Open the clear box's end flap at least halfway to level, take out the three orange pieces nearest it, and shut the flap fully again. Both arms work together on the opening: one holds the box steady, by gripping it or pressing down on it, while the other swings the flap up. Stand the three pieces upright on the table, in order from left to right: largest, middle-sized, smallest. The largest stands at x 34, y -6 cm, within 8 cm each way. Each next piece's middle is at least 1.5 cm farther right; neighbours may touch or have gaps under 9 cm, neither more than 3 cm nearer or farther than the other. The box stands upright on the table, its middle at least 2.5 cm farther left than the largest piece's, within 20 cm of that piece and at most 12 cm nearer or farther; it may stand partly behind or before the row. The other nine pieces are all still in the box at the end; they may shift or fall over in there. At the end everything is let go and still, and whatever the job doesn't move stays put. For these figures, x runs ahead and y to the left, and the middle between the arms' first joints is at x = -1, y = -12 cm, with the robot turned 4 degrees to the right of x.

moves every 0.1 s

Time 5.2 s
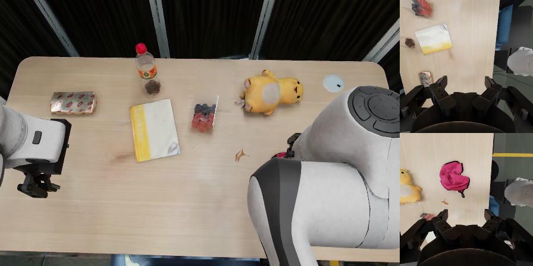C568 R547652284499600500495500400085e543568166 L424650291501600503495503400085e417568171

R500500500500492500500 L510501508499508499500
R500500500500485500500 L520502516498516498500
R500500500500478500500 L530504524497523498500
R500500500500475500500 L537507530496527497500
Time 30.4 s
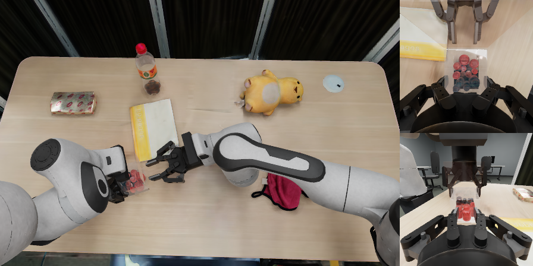C568 R460711304407524473472501596036e605651255 L441714298519598506528500404080e425562227

hold
hold
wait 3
R496500498
R490500497
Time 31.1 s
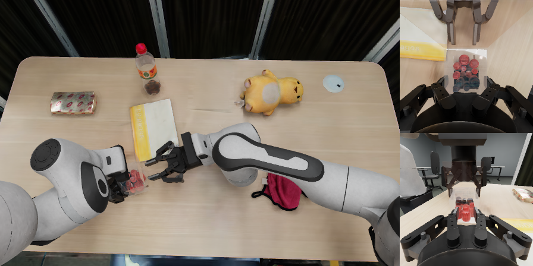C568 R460711304407524473472500596036e604652256 L441714298519598506528500404080e425562227

R485500495
R481500493
R480500492
R481500492
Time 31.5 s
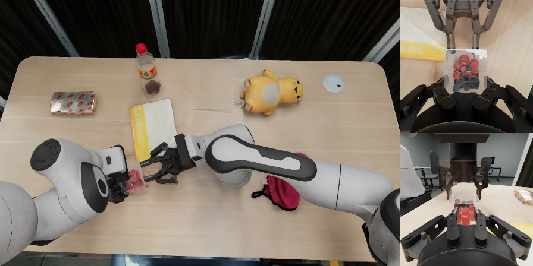C568 R454711303407524473472500596036e602653258 L441714298519598506528500404080e425562227

R486500494e491495509
R490500495e493494507
R492500495
R493500495 L502500499
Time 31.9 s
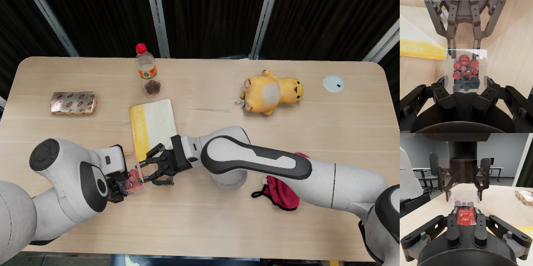C568 R452711303406523473473501596036e600653259 L441714298519598506529500404080e425562228

R493501494501499498492 L502500499
R493501493501499498492 L502500499
R493501493501499498495 L502500499
R496500494
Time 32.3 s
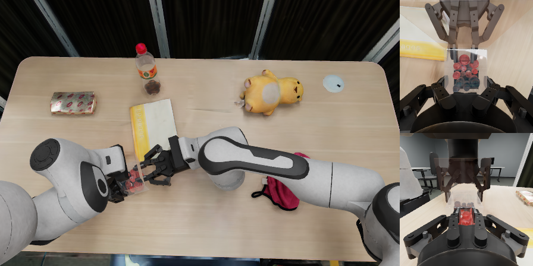C568 R451712302406523473473500596028e599653260 L441714298519598506528500404080e425562228

R499500495501499499472
R499500495501499499472
R499500495501499499472
R499500496500500498479
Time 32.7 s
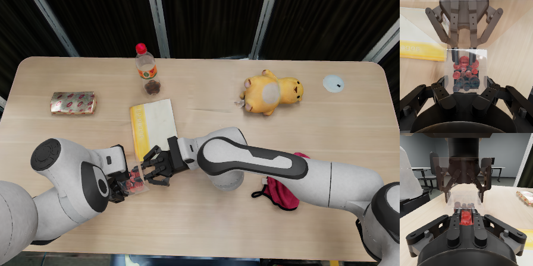C568 R450712302406523473472500596021e599653260 L441714298519598506528500404080e425562228

R501500497500500498479
R502500498500500499479
R503500499
R503500500
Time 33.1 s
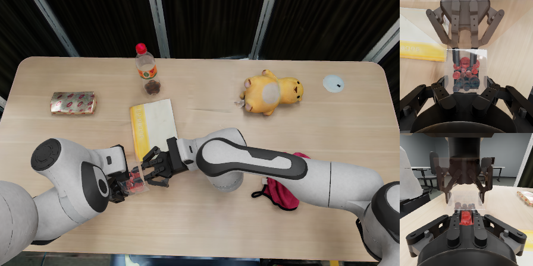C568 R450712301407524473472500596021e599653261 L441714298519598506528500404080e425562228

R503500500
hold
R506498501
R510496502
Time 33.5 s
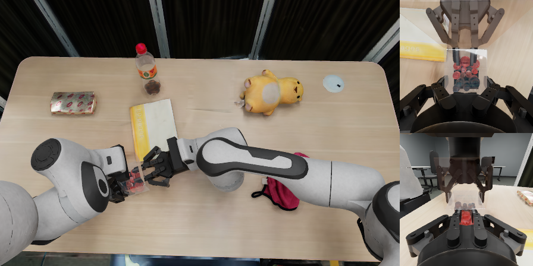C568 R450712301407524473472500596021e599652260 L441714298519598506528500404080e425562228

R518494505
R525492508
R533490510
R539488510
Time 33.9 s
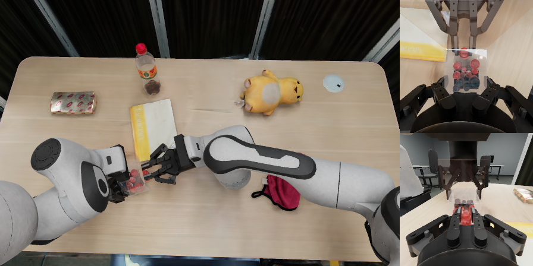C568 R456711304407525474474500596021e602650258 L441714298520598506528500404080e425562228

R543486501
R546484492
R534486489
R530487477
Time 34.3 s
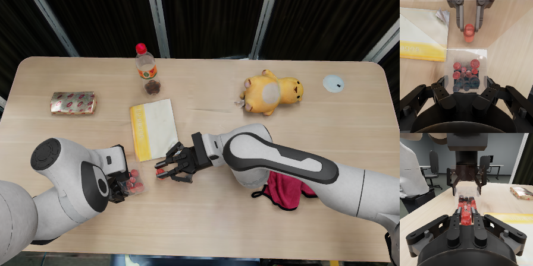C568 R468709303407525475474501597021e609646250 L441714298520598506528500404080e425562228

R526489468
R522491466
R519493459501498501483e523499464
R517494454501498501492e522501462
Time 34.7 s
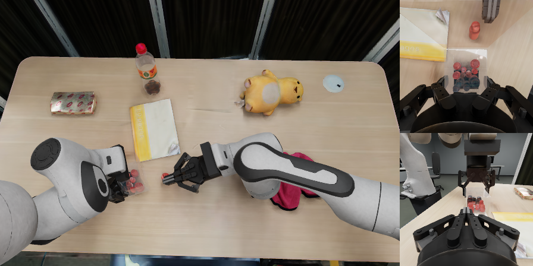C568 R474708294407525474473501596001e614643243 L441714298520598506528500404080e425562228

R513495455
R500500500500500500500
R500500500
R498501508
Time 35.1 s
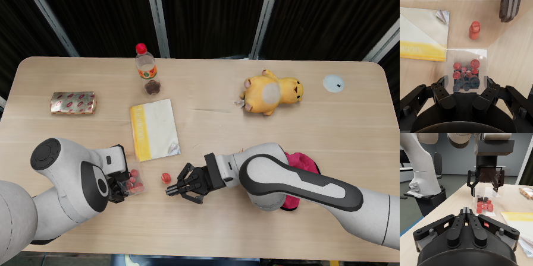C568 R476708288407524473473501596001e617643237 L441714298520598506528500404080e425562228

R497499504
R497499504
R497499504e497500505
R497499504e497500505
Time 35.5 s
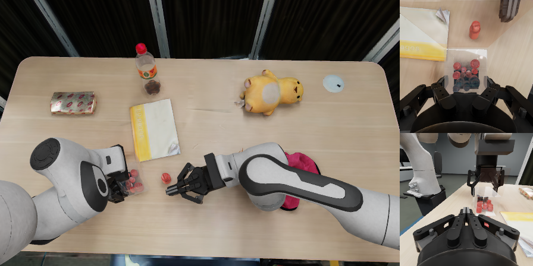C568 R476708288407525473473500596001e617643237 L441714298520598506528500404080e425562228

R497499503
R498499503
R499499503
R500499503
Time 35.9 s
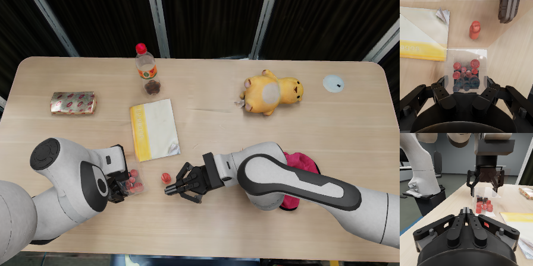C568 R475708288407525473473500596001e617643238 L441714298520598506528500404080e425562228

R500500502
hold
hold
hold
hold
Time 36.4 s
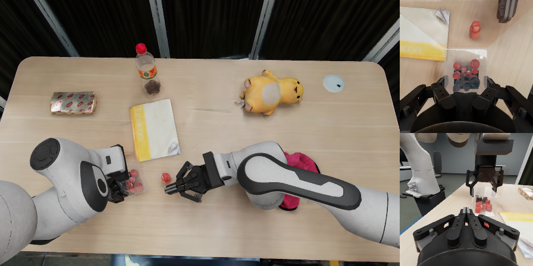C568 R475708289407525474473500596001e617643239 L441714298520598506528500404080e425562228

R504498507499499501540
R509497514500499501540
R511498523500499501540
R512499529500498501536e497511504
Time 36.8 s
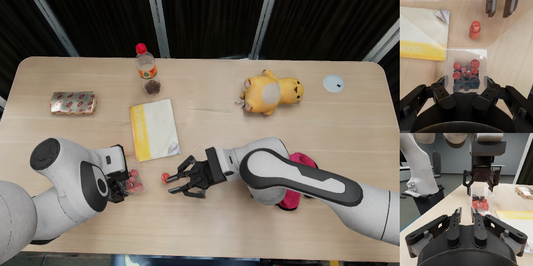C568 R477707293407526474473501596028e617643239 L441714298520598506528500404080e425562228

R509504531500498502527e495516508
R505508532500498502517
R495513525500499502508
R487515518
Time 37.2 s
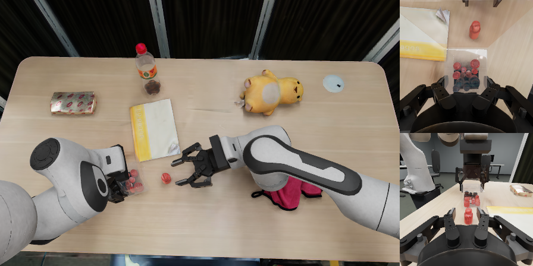C568 R479709302407526474473500596050e615645242 L441714298520598506528500404080e425562228

R481513508499498503500
R479512502499498502500
R481510498
R482508496
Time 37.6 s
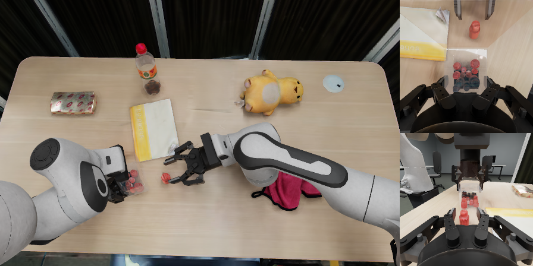C568 R474712303407525472471501596050e611648247 L441714298520598506528500404080e425562228

R485506495
R486505494
R491505495501501501486
R495504496501501501486
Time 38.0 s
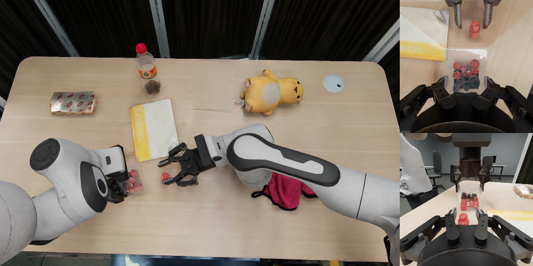C568 R469712302407525471471501596041e609649250 L441714298520598506528500404080e425562227

R499504496501501501490
R500503497
R501503497
R501503497
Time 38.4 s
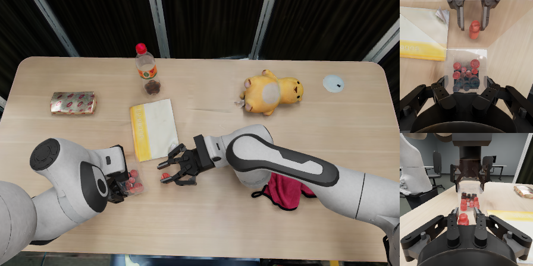C568 R469713302407525471471501596036e609650250 L441714298520598506528500404080e425562227

R501502497
R501501497
R501499498
R502498499
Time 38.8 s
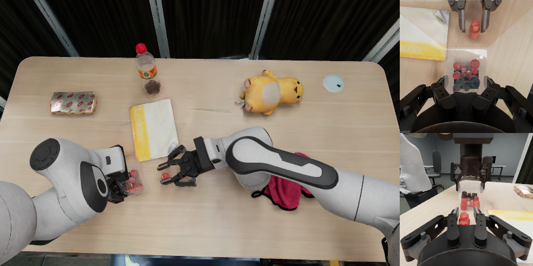C568 R469714302407524472471500596036e609651249 L441714298520598506528500404080e425562227

R502498500500501500464
R501499500500500500464
R500499500500500500468
R499500500500500499478
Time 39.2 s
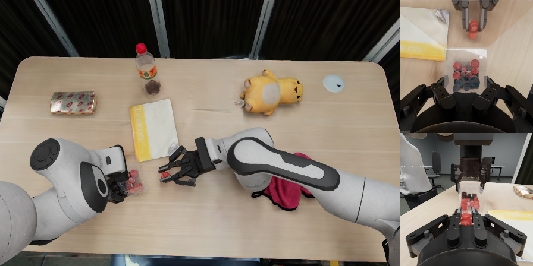C568 R469713301407524473472500596022e610652248 L441714298520598506528500404080e425562227

R499500500500500499478
R500500500500500499478
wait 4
R501495497
R501490495
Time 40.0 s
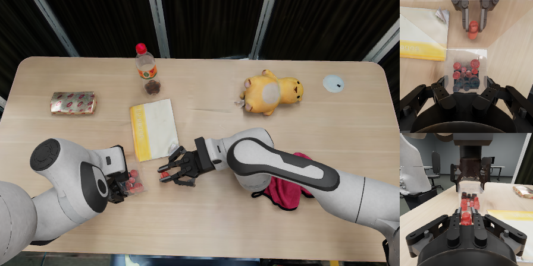C568 R469713301407524473472500596022e610652248 L441714298520598506528500404080e425562227

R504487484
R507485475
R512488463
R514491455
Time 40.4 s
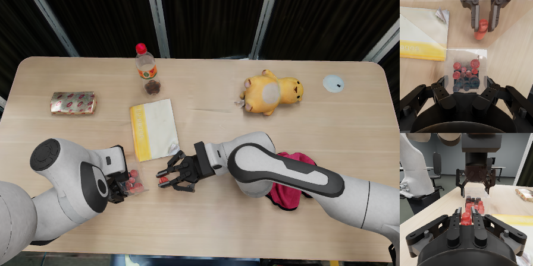C568 R469709295407523473472500596019e613649245 L441714298520598506528500404080e425562227

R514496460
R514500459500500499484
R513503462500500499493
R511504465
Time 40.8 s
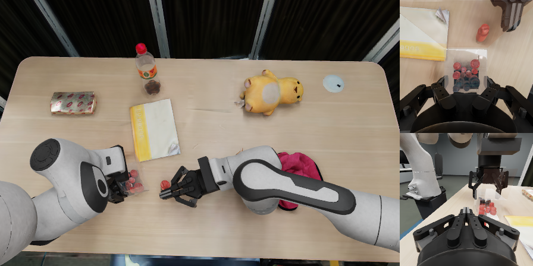C568 R472708284407523473472501596001e617647238 L441714298519598506528500404080e425562227

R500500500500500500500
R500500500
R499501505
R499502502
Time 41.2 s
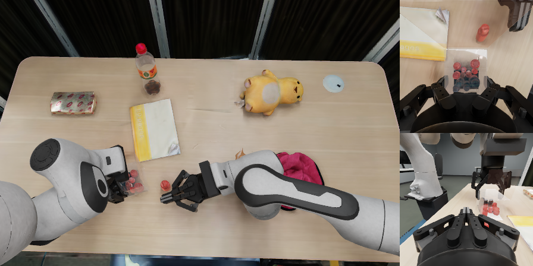C568 R472707282407523473473501596001e618646236 L441714298519598506528500404080e425562227

R499502502
R499502502
R505502508500499499540
R512502513501499498540
R517503523502499496540
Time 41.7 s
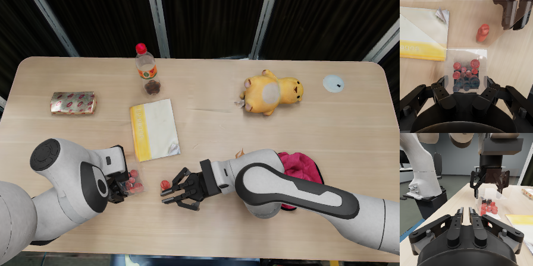C568 R473708284407524474473501596014e618646237 L441714298519598506528500404080e425562227

R520503528502498494538
R518508531502498493529
R515513532502498491519e492488516
R505520524501497491510
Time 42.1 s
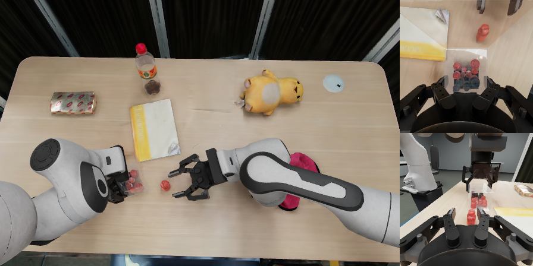C568 R478710294408531477475499597051e617643239 L441714298519598506528500404080e425562227

R497525517500497491500
R489526509500496493500
R484526504500497494500
R483523500499498496500
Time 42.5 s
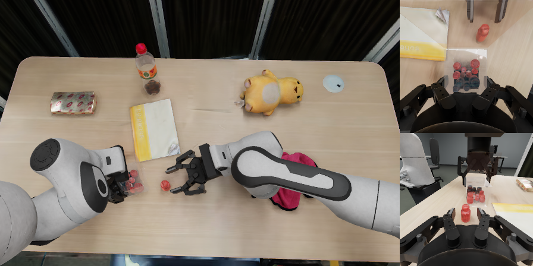C568 R475715297410536474472499596052e613642245 L441714298519598506528500404080e425562227

R483519497
R484514496
R485510495
R490507497499501500489
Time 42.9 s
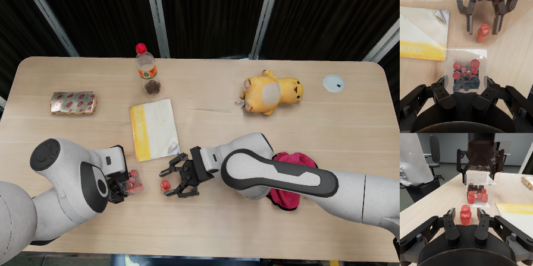C568 R470718295411537473471500596052e610643250 L441714298519598506528500404080e425562227

R494506499499501500489
R498505500499501500493
R500504500
R500504500
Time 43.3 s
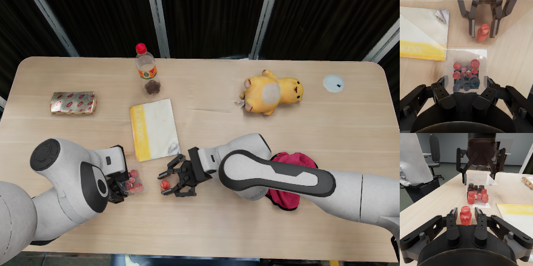C568 R469719295411538473471500596041e609643251 L441714298520598506528500404080e425562227

R500504500
R499503501
R499501501
hold
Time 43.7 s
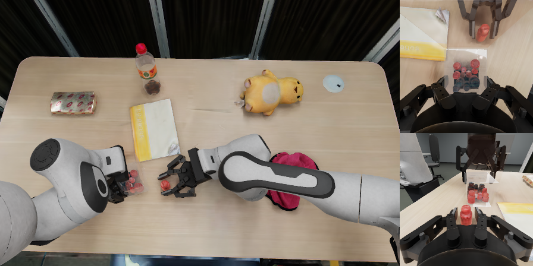C568 R469720295411538473471501596041e609644251 L441714298519598506528500404080e425562227

hold
R501500501500501501460
R501500501500500500460
R502499500500500500463
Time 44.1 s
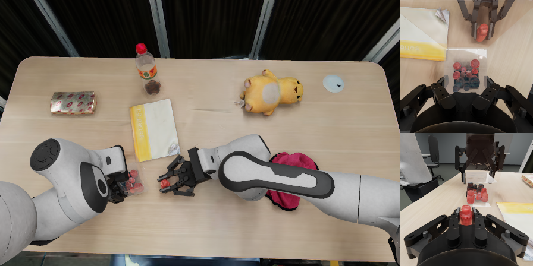C568 R469720295411537474472501596026e609645251 L441714298519598506528500404080e425562227

R501499500501500500473
R501499499501500500475
R501499499501500500475
R501499499500500500475
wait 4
R501495495
R501490491
R504489482
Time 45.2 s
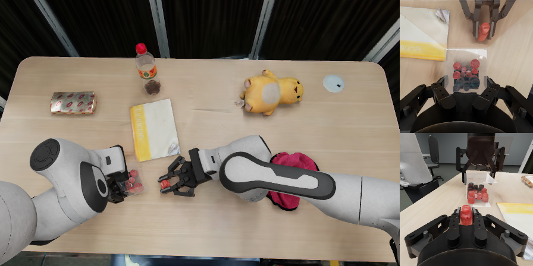C568 R469719294411537474472501596025e610645249 L441714298519598506528500404080e425562227

R507489474
R511492465
R513496461
R512500467
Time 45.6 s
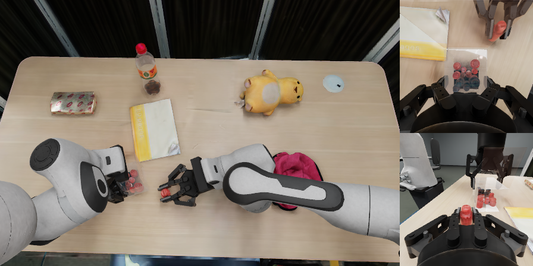C568 R470716287410535474472500596025e613644245 L441714298519598506528500404080e425562227

R512502469
R511504473501499497490
R510505476501499497490
R509505481502499497490
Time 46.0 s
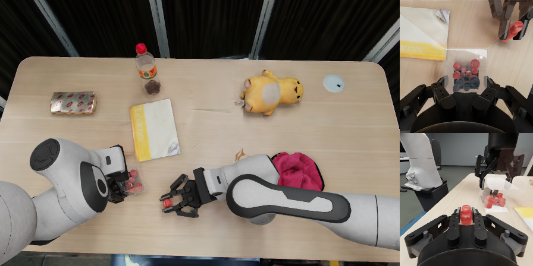C568 R472715279410535474472501596025e616642241 L441714298520598506528500404080e425562227

R508507484e504493493
R507508486e503496494
R506509487
R505508489
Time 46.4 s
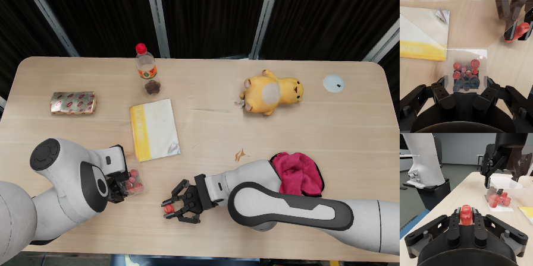C568 R473717275411536474472500596025e617642239 L441714298520598506528500404080e425562228

R503509493
R503510497
R502510499
R502509500
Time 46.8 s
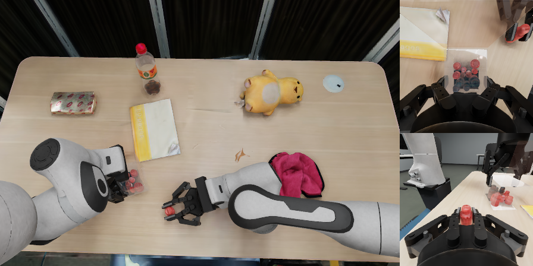C568 R473718274411537474472500596025e617642238 L441714298520598506528500404080e425562228

R501508501
R501507501
R501506501
R501506501
R501506501
R501506501
R501506501
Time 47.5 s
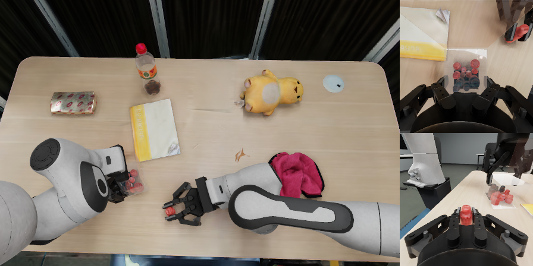C568 R474719274411537474472501596025e617642238 L441714298520598506528500404080e425562228

R500505501
R499503500
R499502500
hold
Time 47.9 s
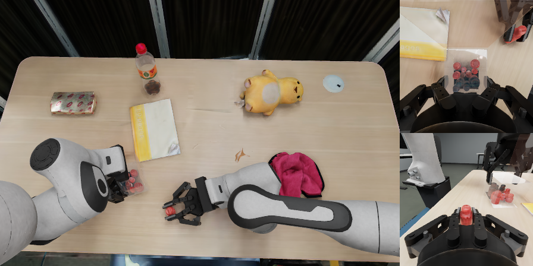C568 R474720275411537474472501596025e617642239 L441714298520598506528500404080e425562228

hold
hold
hold
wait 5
R501500500499500500525
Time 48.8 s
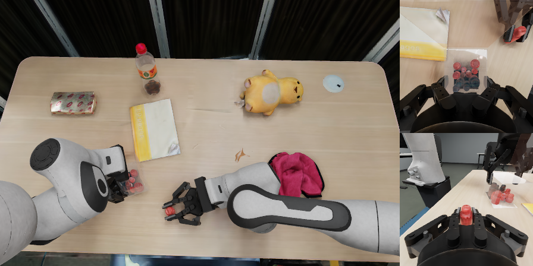C568 R473720275411538474472500596025e616642239 L441714298520598506528500404080e425562228

R501500500499500500525
R501500500499500500525
R501499499499500500516
R500498499499500501507
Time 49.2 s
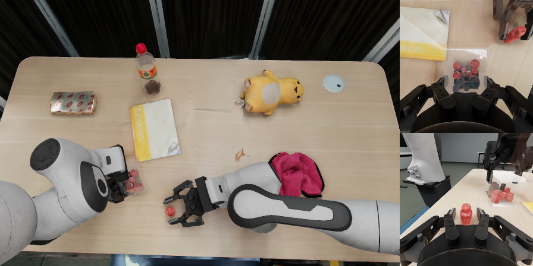C568 R474720275411538474472500596050e616642239 L441714298520598506528500404080e425562228

R499498499
R498498499
R498498499
R498498499
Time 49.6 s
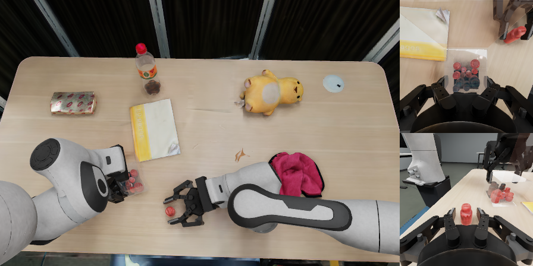C568 R474720275411538474472501596050e616641239 L441714298520598506528500404080e425562228

R499498499
R499498499
R499498499
R506495500
R513493502
